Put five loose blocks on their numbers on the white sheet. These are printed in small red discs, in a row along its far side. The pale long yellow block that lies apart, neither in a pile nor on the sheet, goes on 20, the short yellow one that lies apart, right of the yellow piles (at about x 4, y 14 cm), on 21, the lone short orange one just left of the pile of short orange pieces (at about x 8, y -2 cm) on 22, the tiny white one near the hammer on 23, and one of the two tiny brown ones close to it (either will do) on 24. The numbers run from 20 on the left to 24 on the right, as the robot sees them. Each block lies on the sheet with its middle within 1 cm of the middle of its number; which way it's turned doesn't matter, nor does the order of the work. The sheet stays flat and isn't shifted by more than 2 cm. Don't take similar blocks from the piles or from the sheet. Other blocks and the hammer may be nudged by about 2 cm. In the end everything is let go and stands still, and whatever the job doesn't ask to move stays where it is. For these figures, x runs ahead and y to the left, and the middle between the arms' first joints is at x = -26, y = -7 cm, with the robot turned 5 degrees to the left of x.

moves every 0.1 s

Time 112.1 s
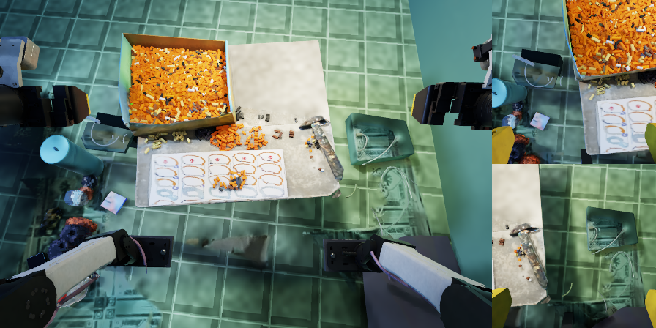C575 R590603306503586551600498498094 L411602304502585552600497502094

L502511500500503500494
L503523500500505500494
L506535499499509500486
L508536501502511501489
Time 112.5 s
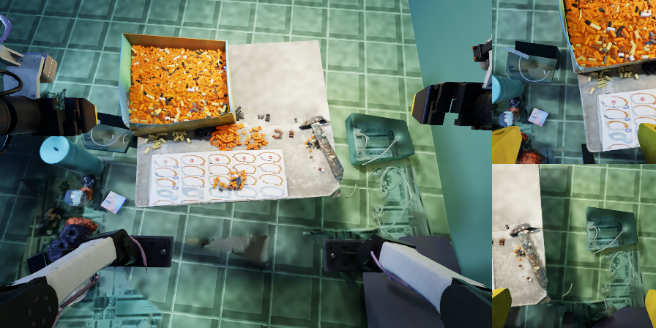C575 R590603306503586551600498498094 L412610303503588548600497499084

L508529504504512501494
L508529506505512500488
L508530508505513500488
L510535507505513500494
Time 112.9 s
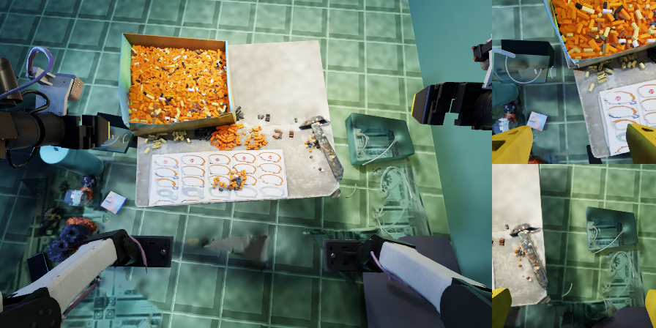C575 R590603306503586551600498498094 L413625302508589545599497488067

L510536507505514500488
L510535507505514500488
L510533508505514500493
L510534508505514500488
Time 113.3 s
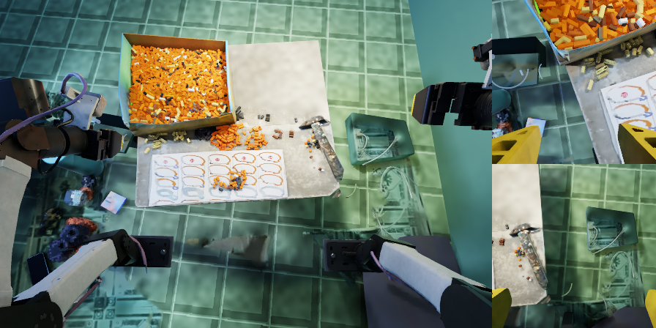C575 R590603306503586551600498498094 L414638301512589543598497479055

L511535508505515500488
L511536508505515499493
L512537508505515499488
L511537508504514499488
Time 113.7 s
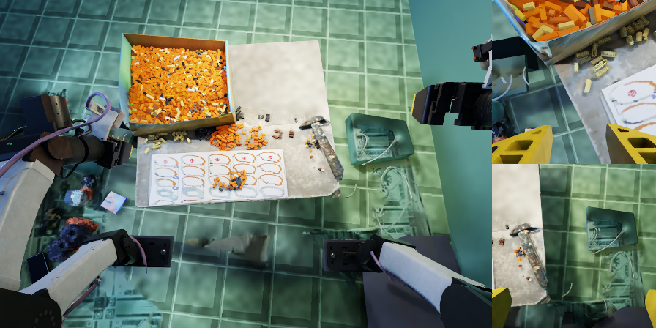C575 R590603306503586551600498498094 L416653301517590541594498467036

L511533508504513499494
L509524509504511499500
L509518508505510499490
L509515507504509499490
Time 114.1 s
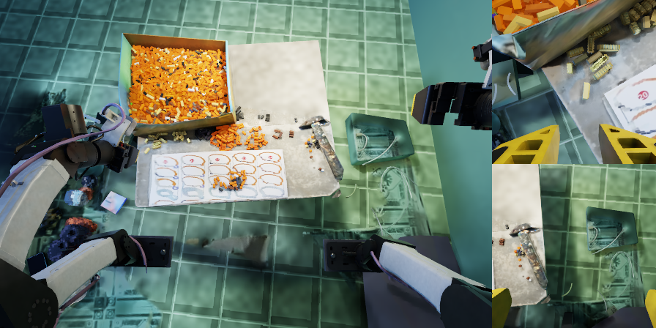C575 R590603306503586551600498498094 L417662302519589541591499459026

L509515505503508498494
L508513504502507498500
L508511502502507498500
L507509502502506498500
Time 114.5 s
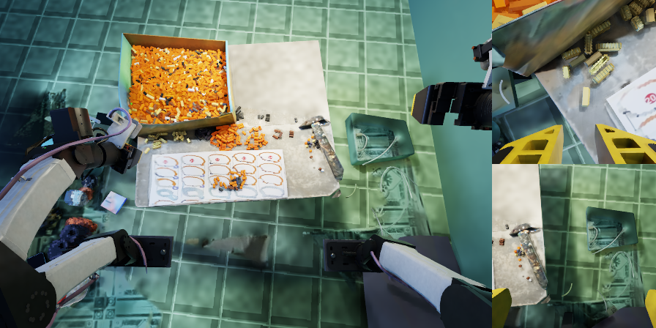C575 R590603306503586551600498498094 L418666303521589541589500455023

L508509501501506498500
L508510501500505497500
L508510500500505497500
L507507500500504497500
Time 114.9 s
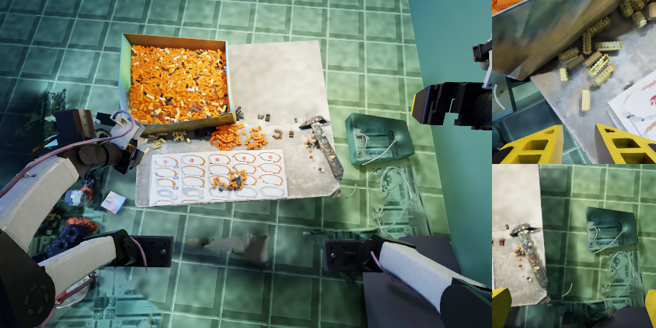C575 R590603306503586551600498498094 L418669303522589540588500452023

L507504499500504497500
L507501500501503498500
L507501499500503498500
L507502498500503497500
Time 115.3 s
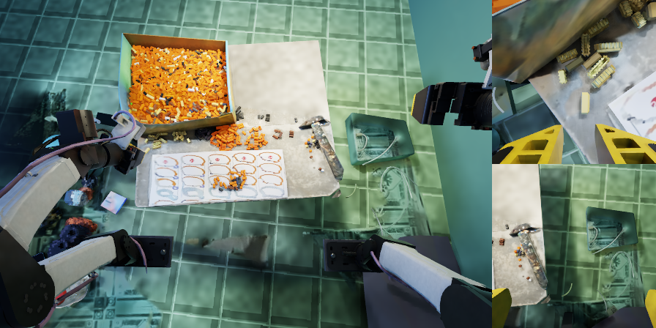C575 R590603306503586551600498498094 L419669303522589541587501451023

L506502498500502497500
L505502498500502498500
L503501499
L502500500
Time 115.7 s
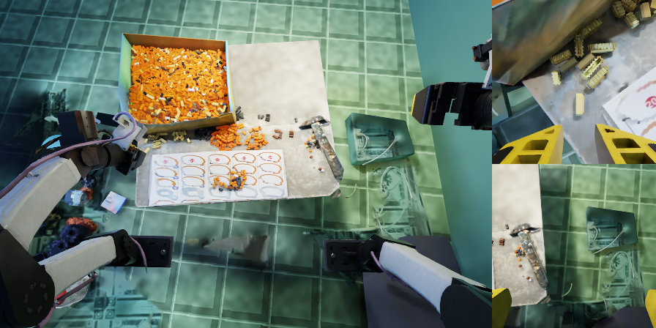C575 R590603306503586551600498498094 L420670303524588540587499450023

hold
hold
hold
hold
L503505504
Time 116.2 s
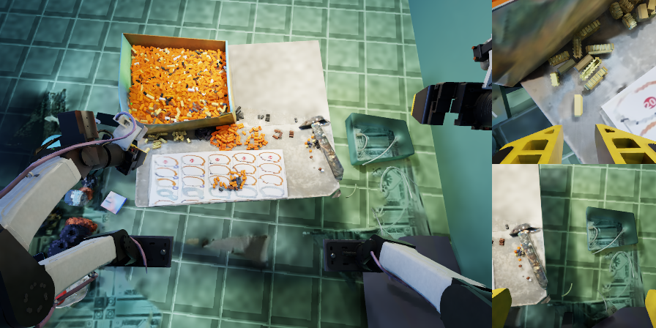C575 R590603306503586551600498498094 L420670303525588540586499449023

L506510508
L507514511
L505514513
L501511511501497501500
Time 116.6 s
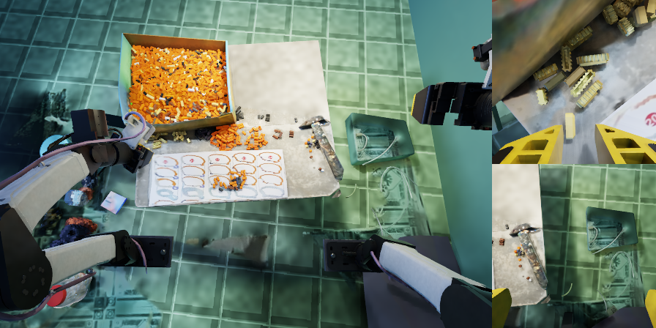C575 R590603306503586551600498498094 L423674305527588538585497447023

L498508508501497501500
L496506505501497502500
L496505503501497502500
L496504502500497502500
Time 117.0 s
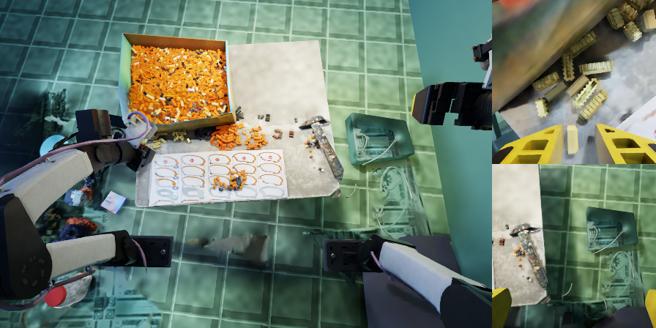C575 R590603306503586551600498498094 L424676307527588539584498446023

L495504501500496502500
L495503501500496501500
L495503501500496501500
L495502501499497502500
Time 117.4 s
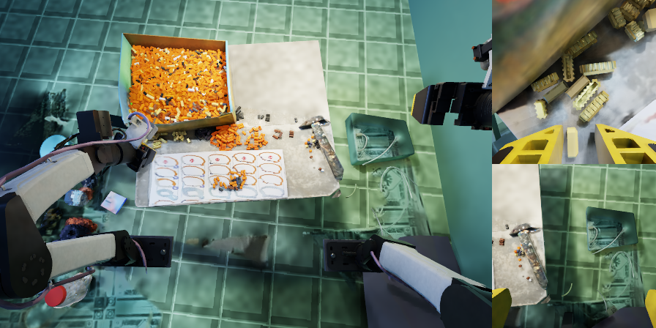C575 R590603306503586551600498498094 L424677307527588540584498446023

L495502501499497502500
L495501500499497502495
L495501501499497502495
L495501500499497501492
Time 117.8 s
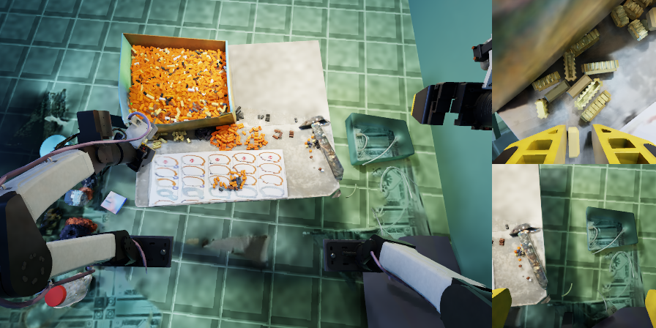C575 R590603306503586551600498498094 L423677307526588540585498447017

L496500501500498501492
L497499501500498501493
L499499500500499501495
L499499500500499500495
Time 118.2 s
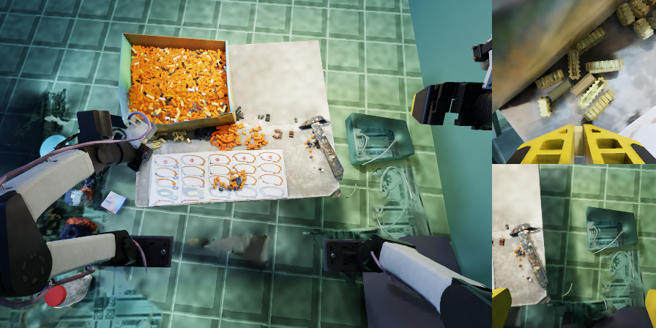C575 R590603306503586551600498498094 L423678307525588540586499449005

L499499500500500500495
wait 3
L500499500500500500506
L500494500
L501489500
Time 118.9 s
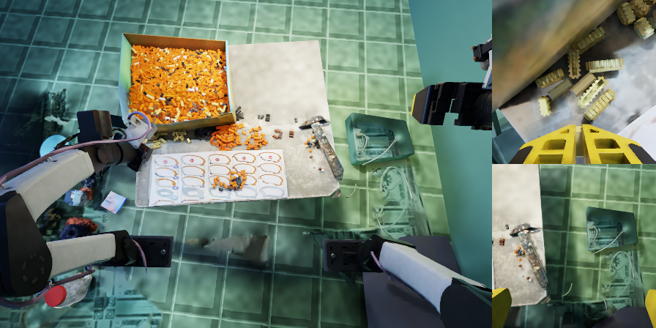C575 R590603306503586551600498498094 L423677307525589539586498449004

L504481498
L506475498
L506479499
L505488499
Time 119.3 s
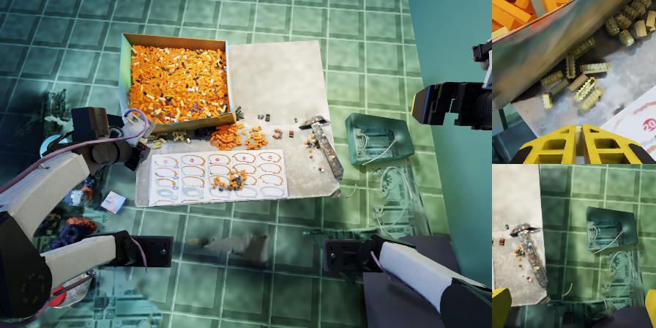C575 R590603306503586551600498498094 L424672306524588540586500449004

L503497499
L502498500
L502497502
L502497502
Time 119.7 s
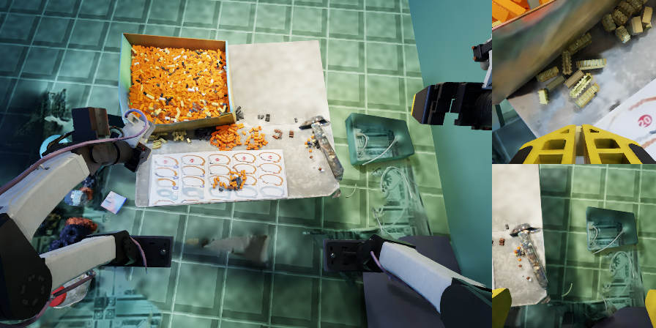C575 R590603306503586551600498498094 L424672305524589539586499449004

L502497503
L501497503
L501498502
L500498502
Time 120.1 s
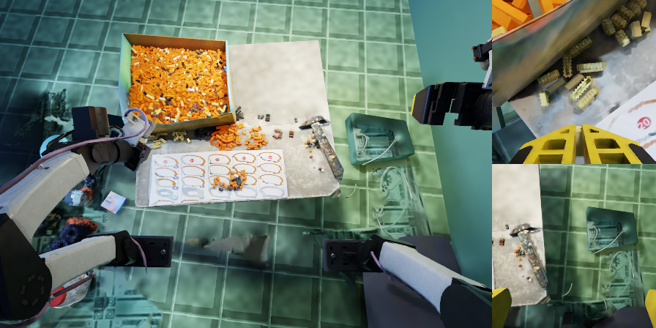C575 R590603306503586551600498498094 L424671306525589539586499449004

L500499501
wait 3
L506499497501494500500
L512499493501487500500
L516500489500481500500
L514504485499476500500
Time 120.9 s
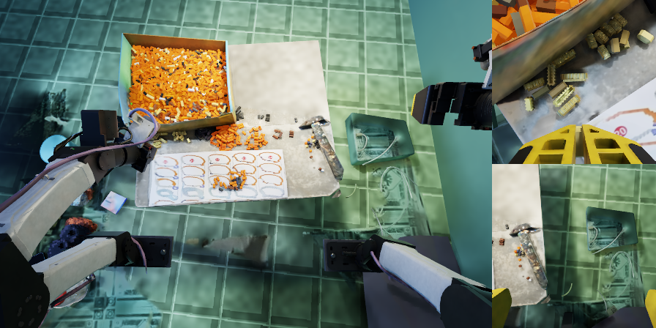C575 R590603306503586551600498498094 L430669304522587543590499456004

L510507486498472501500
L509507486498470501500
L506509489499470501500
L502511490499472501500
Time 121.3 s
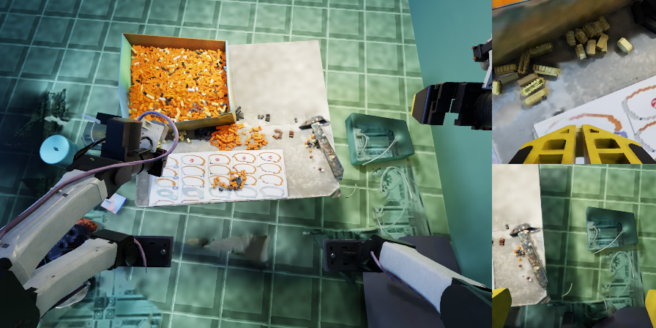C575 R590603306503586551600498498094 L437669300514588545597497476004

L497512492500475502500
L494513495500480502500
L492514497500485503500
L492515498500489503500
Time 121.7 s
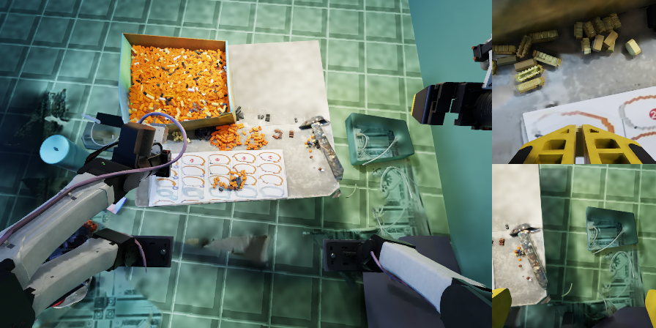C575 R590603306503586551600498498094 L439671299507588547600496492004

L493517497500491503500
L494517496500493503500
L494514497500494503500
L494510498500496503500
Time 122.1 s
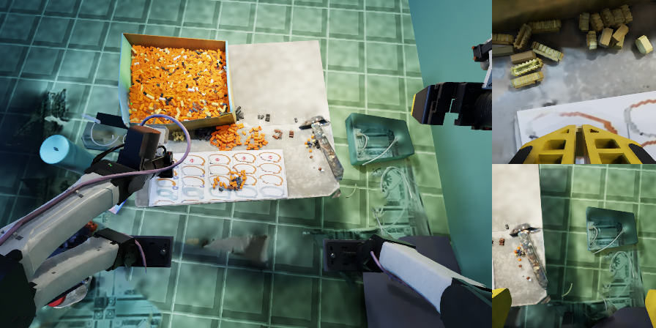C575 R590603306503586551600498498094 L439674298505588547600496497004

L493508498500497503500
L493508497500498503500
L493508496499498504500
L493508495499498504500
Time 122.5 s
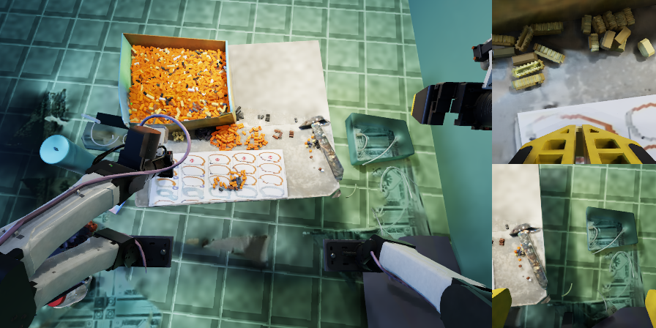C575 R590603306503586551600498498094 L439675299504588548600497498004

L494507496499498503500
L496505497
L498502500
hold
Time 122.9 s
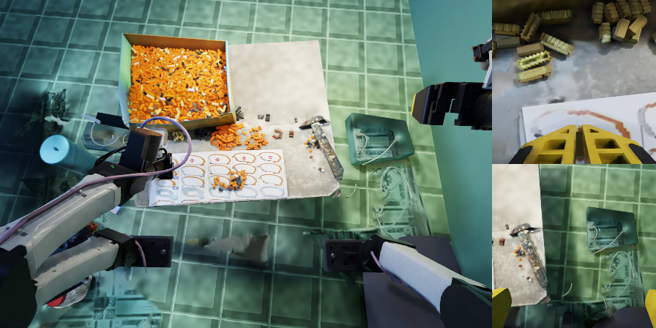C575 R590603306503586551600498498094 L438676298501588547600499500004

hold
hold
hold
L500500500500500500515
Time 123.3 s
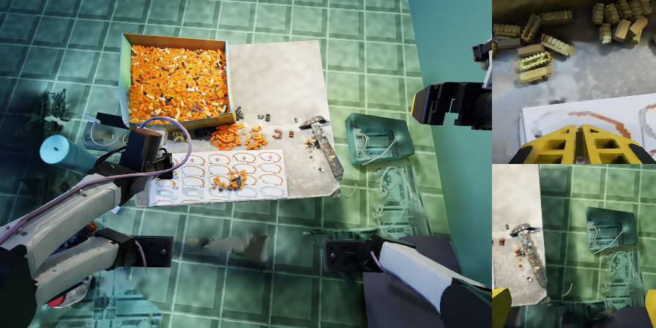C575 R590603306503586551600498498094 L438676298501588547600499500006

L500500500500500500515
L500500500500500500510
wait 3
L500492500
L501484500500498500500
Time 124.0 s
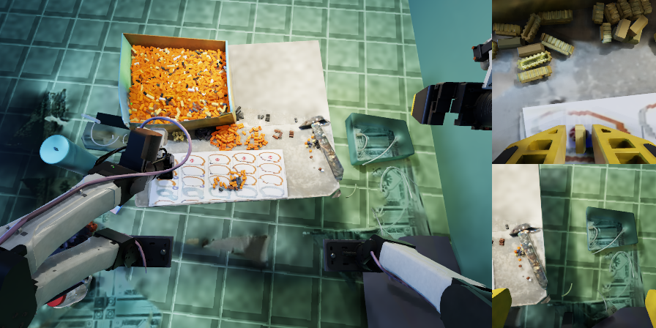C575 R590603306503586551600498498094 L437676297501589546600499500018

L507476505502491500500
L514470512504484500500
L521478516505478501500
L521490517504474502500
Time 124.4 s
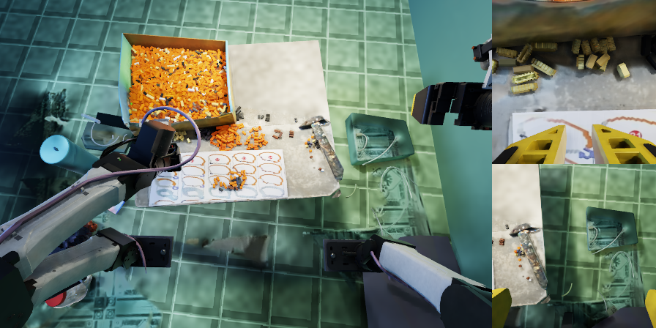C575 R590603306503586551600498498094 L445669302496586550599498511018

L518500515503472502500
L513500514503474502500
L510496514505476501500
L504495510504483501500
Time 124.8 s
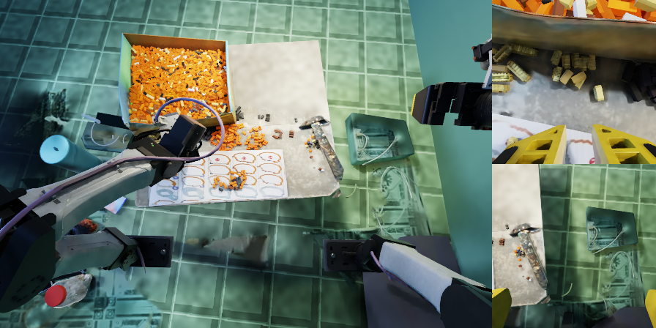C575 R590603306503586551600498498094 L452670306484585550595499532018

L502496507503486501500
L502497505502488502500
L504497505502490502500
L505497505502491503500
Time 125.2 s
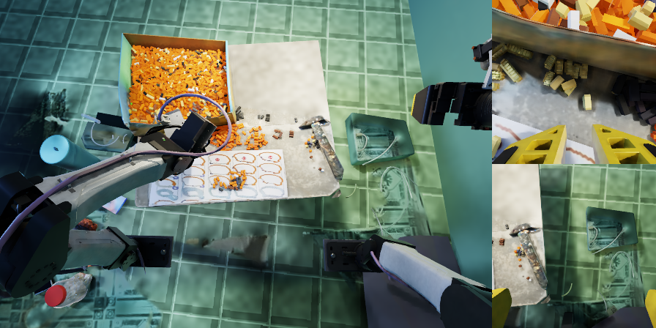C575 R590603306503586551600498498094 L455670308479584550591498542018

L503497504501491503500
L503497505501492503500
L502498504501492503500
L500498502500494503500
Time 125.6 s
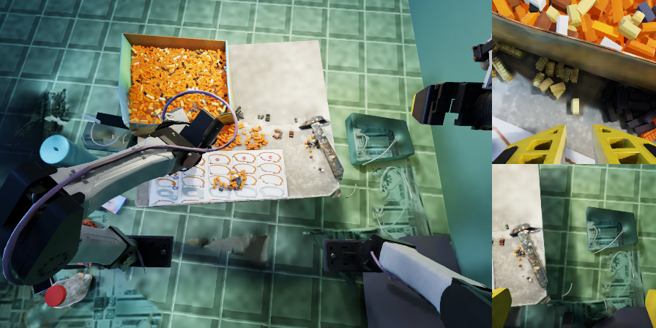C575 R590603306503586551600498498094 L457671310476583550588497547018

L498498500500496503500
L496497499500498503500
L496497499500499503500
L496497499499499503500
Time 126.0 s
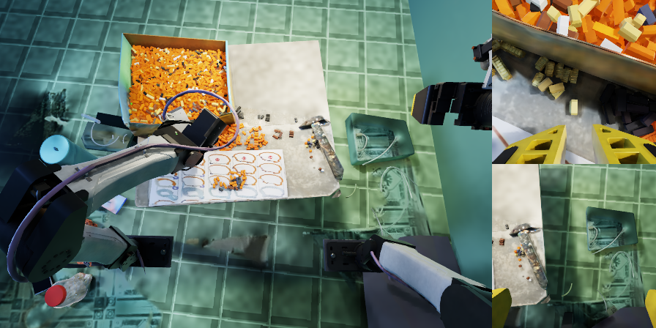C575 R590603306503586551600498498094 L458671310474583549587497550018

L496497499499499503500
L497497499
L498499499
L499500499
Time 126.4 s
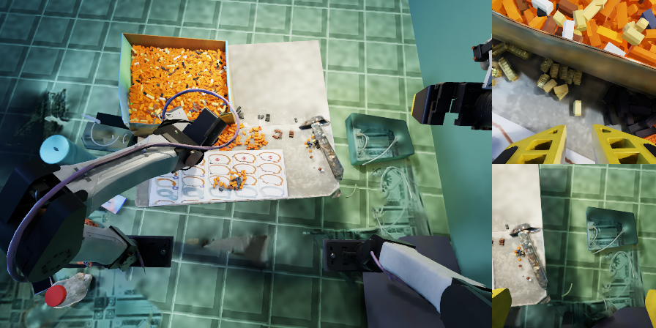C575 R590603306503586551600498498094 L457670310472583549586499551018

hold
hold
hold
hold
L499505505
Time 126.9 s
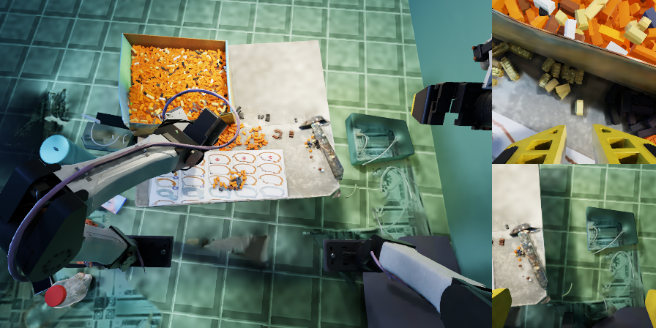C575 R590603306503586551600498498094 L457670310472583548586500551018

L496510509
L495514512
L494514514501501498500
L495513511
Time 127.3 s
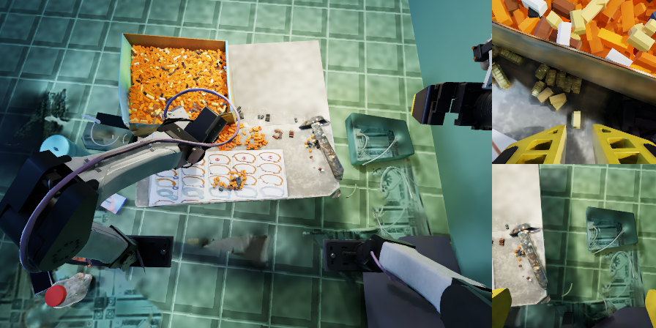C575 R590603306503586551600498498094 L456673313471583549586500551018

L496513506
L498513500
L497512498
L497510498
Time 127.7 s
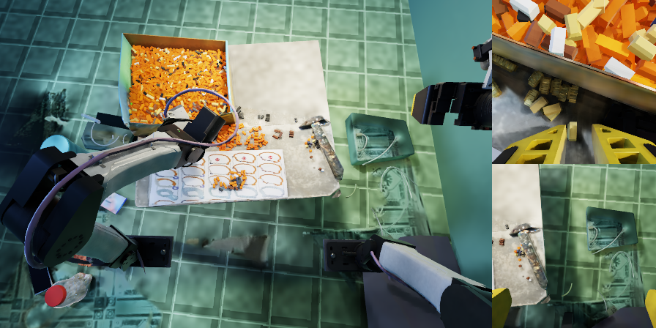C575 R590603306503586551600498498094 L456675314472582550586498551018

L497509498
L497509497
L496509497
L496508496
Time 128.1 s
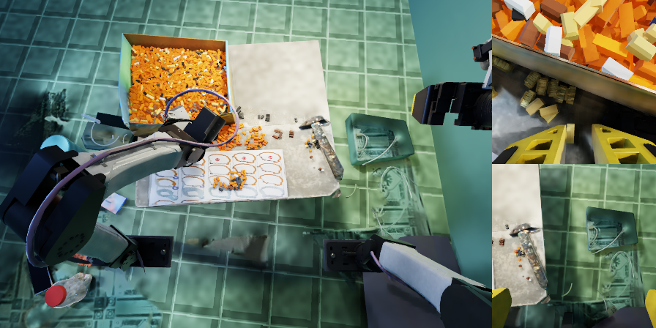C575 R590603306503586551600498498094 L456676315473582550586498551018

L496507496
L496507496498501500495
L496507496498501500495
L497506497498501500493
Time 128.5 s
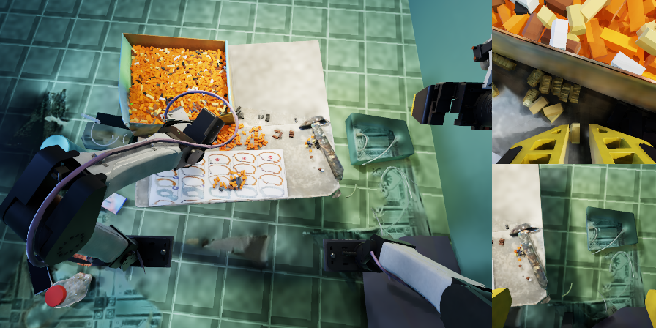C575 R590603306503586551600498498094 L456677314472582550586499551013

L499503499498501499494
L500502500499501499495
L501501499499500499495
L501501499500500500495
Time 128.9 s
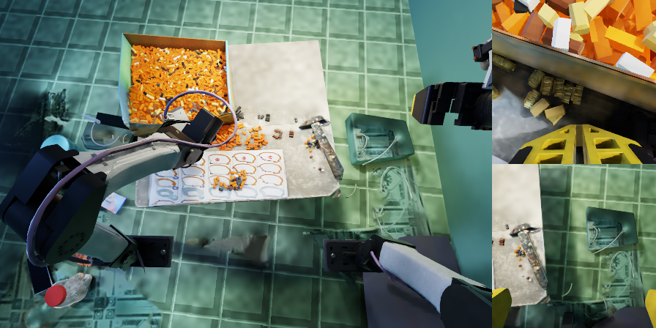C575 R590603306503586551600498498094 L455677314473583549587499550004

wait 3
L501495499500500500506
L501490498
L501482495
L502475492
L502475495
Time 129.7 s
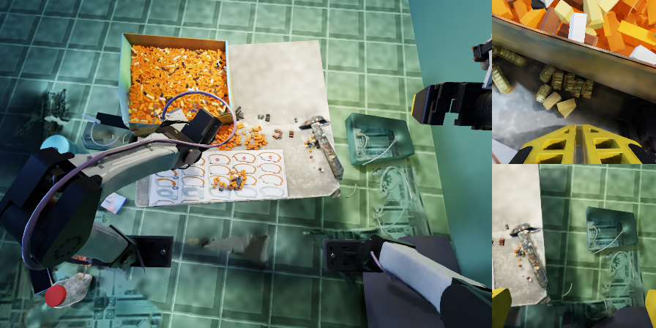C575 R590603306503586551600498498094 L454676312472583547587501550004

L504479499
L505484502502499498500
L505487503502499498500
L505487504503499498500
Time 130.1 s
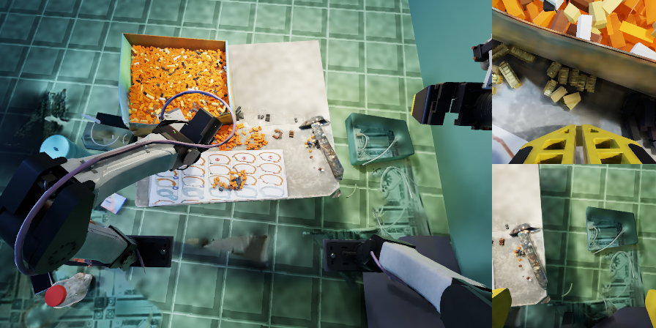C575 R590603306503586551600498498094 L454674311471584546587502550004

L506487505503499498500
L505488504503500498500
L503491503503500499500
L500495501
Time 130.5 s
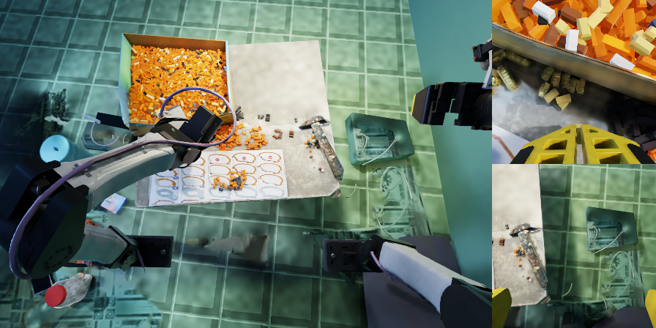C575 R590603306503586551600498498094 L455671312473583549586499550001

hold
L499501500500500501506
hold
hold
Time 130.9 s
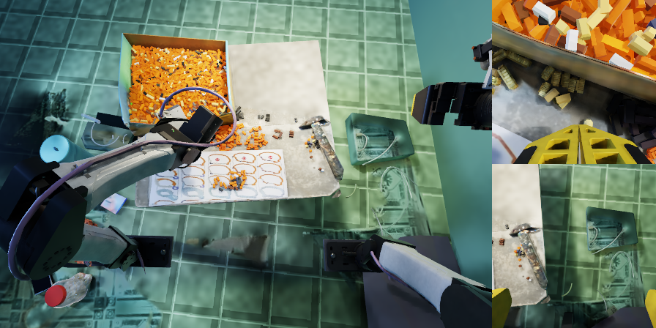C575 R590603306503586551600498498094 L456671312473583549586498550000

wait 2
L502500499498503500514
L505499497496505499509
L507498496495507498505
L510498495494509497507
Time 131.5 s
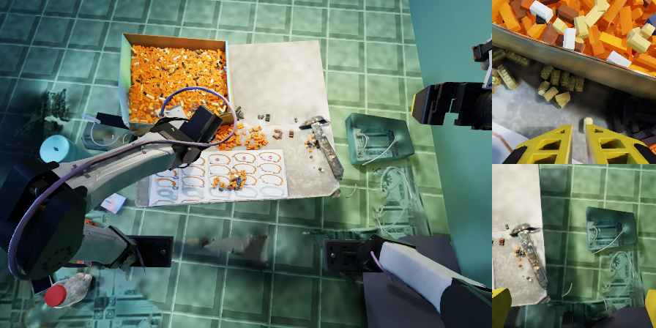C575 R590603306503586551600498498094 L456671312473584548587500549009

L511498493493510496508
L512497493492510496505
L511497494494509496500
L508498496495506497500
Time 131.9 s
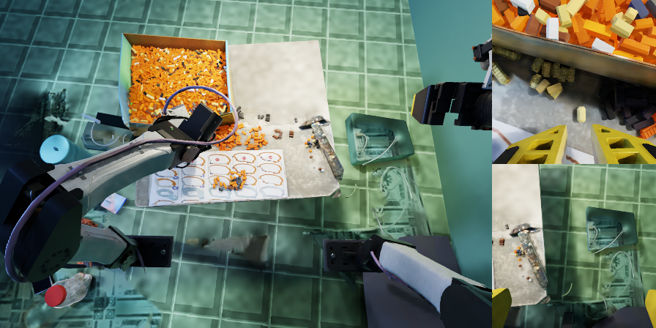C575 R590603306503586551600498498094 L458670310479587545590500543017

L506499496497505497500
L505499497497503498500
L505499498498503498500
L504499498498503498500
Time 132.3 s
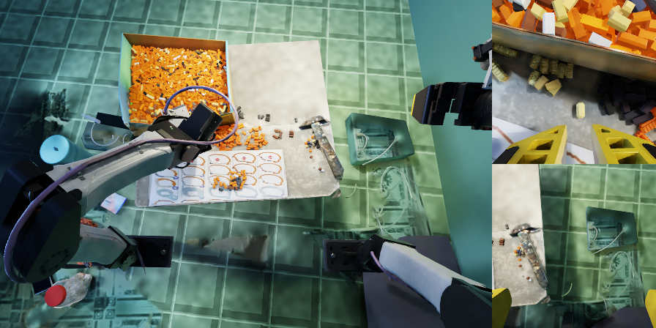C575 R590603306503586551600498498094 L458670310480588544591500541017

L504499499499502498500
L503499499
hold
hold
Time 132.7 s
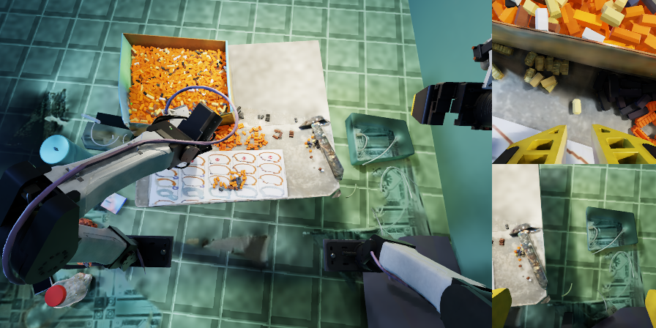C575 R590603306503586551600498498094 L459670309482588543592499540017

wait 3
L498505505
L496510509
L496510509
L495514509
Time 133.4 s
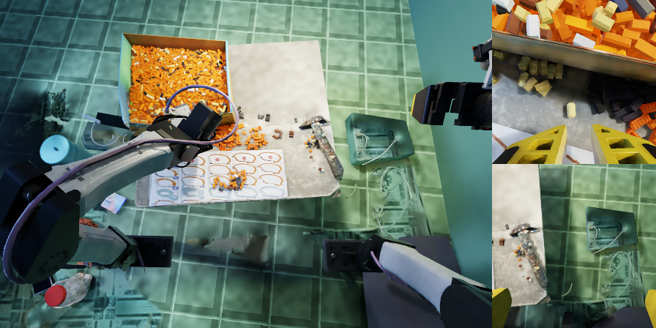C575 R590603306503586551600498498094 L460670311483588545592498538017

L493517509
L492518508
L492516506
L494516503
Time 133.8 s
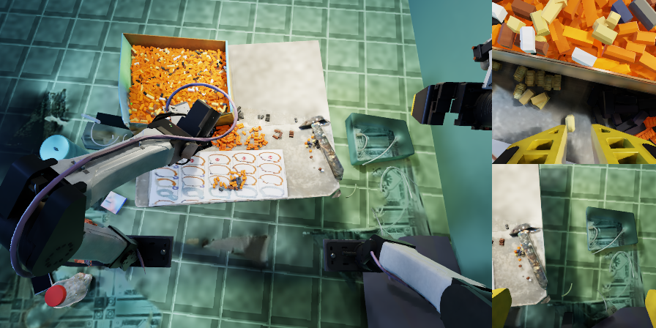C575 R590603306503586551600498498094 L459672313484588545592497538017

L494518501
L494518499
L493518498497499502500
L492518497497499502500
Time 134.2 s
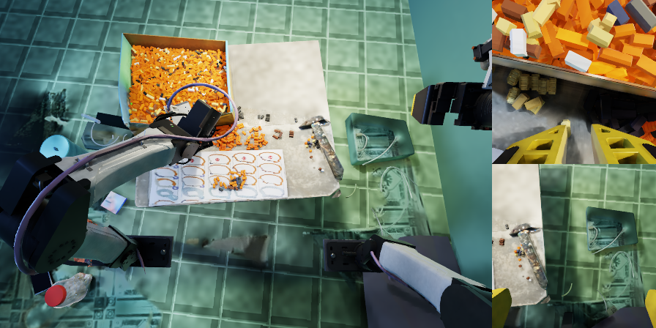C575 R590603306503586551600498498094 L459673314484587546593497538017

L492517497497499502500
L492517497497499502500
L492516497497499502500
L492516496497499502500
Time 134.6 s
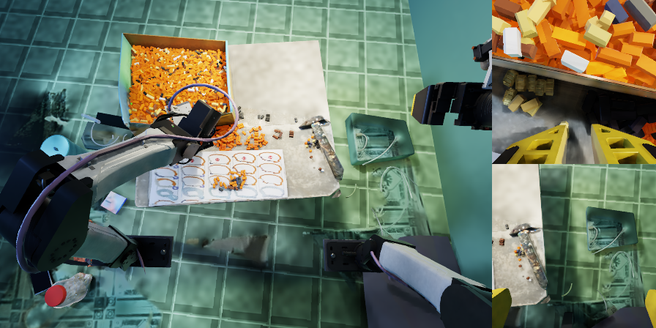C575 R590603306503586551600498498094 L460673314485587546593497537017

L491516496497499502500
L491515496497498502500
L491515496497498502495
L491514496497498502495
